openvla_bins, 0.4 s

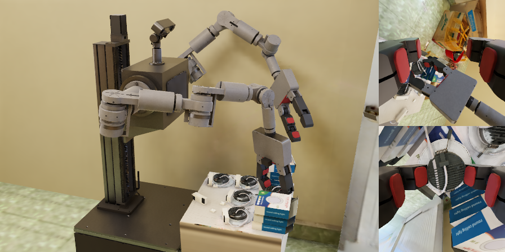R 372 286 1778, 16 89 43, -54 -28 79, 52. L 489 26 1808, 24 85 -47, 15 -51 -85, 106. Base. Camera 943, 0 -94 -34

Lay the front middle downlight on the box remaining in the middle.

129 132 130 128 128 128 99 126 133 129 128 128 129 255 128 128 128
